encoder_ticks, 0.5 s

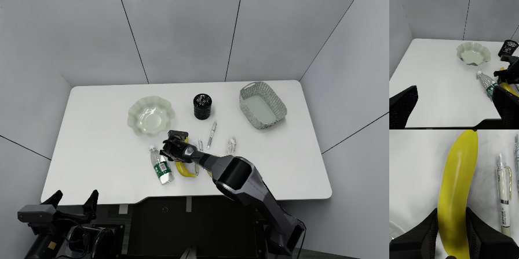R joints 53 135 -96 -12 53 67, 308 41 16, 16 -2 -99, -13 -99 0, 31. L joints -7 0 -31 7 62 -10, 114 309 281, 88 -5 -47, -2 -100 7, 100. Camera 17 -36 899, 43 1 -90, -2 -100 -2
2652,3581,956,1912,2648,2807,31,1965,2053,1697,2126,2748,1931,100

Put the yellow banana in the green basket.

2625,3480,956,1935,2717,2745,25,1965,2053,1697,2126,2748,1931,100
